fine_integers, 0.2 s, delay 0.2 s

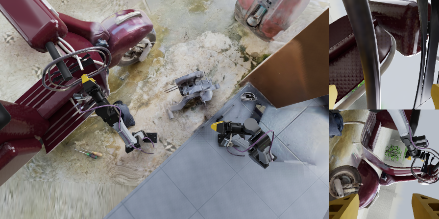R 63 -139 536, 9 98 -19, -18 21 96, 49. L 289 498 703, 73 42 54, -37 -43 82, 92. Camera 0 6 1558, 15 11 -98, 1 -99 -11
6287,-13857,53647,-1225,22894,18620,4932,28857,49766,70335,7195,9969,20543,9152

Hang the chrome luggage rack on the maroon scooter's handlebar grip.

6279,-13852,53676,-1236,22882,18628,5030,30681,49589,68652,8319,10177,20238,9266
